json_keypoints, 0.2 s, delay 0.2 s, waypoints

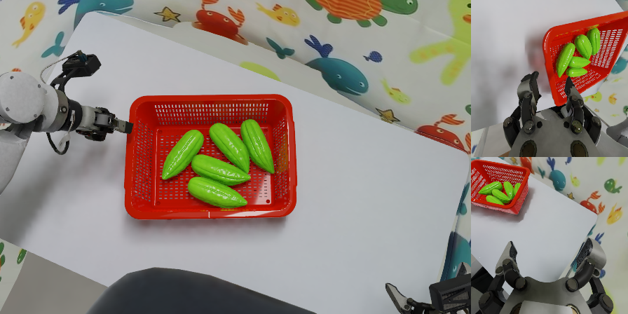R 320 -283 217, 70 50 -51, 58 -81 0, 121. L 383 334 151, 27 -40 -87, 18 -87 46, 50. Camera 197 8 1013, 24 9 -97, 36 -93 0
{"right": {"points": [235.8, -342.7, 277.8, 279.0, -225.4, 217.0, 360.8, -339.7, 217.0]}, "left": {"points": [350.5, 382.5, 255.9, 389.8, 303.6, 167.3, 377.0, 364.3, 135.1]}}

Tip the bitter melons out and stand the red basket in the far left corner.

{"right": {"points": [225.2, -351.3, 278.3, 263.6, -231.9, 218.2, 350.3, -342.6, 218.1]}, "left": {"points": [350.2, 386.0, 248.5, 384.5, 305.5, 159.4, 368.6, 363.9, 127.0]}}
